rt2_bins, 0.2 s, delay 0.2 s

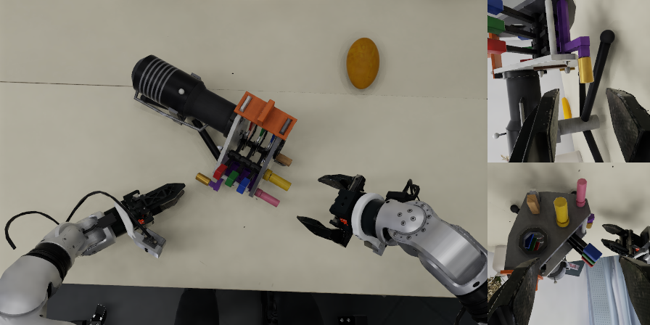R 255 -90 191, 32 59 -74, -88 48 1, 60. L 285 134 73, 52 -83 -20, -11 17 -98, 35. Camera 144 13 840, 25 1 -97, 3 -100 0

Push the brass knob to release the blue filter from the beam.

1 128 128 128 128 128 128 68 128 128 128 128 128 128 143
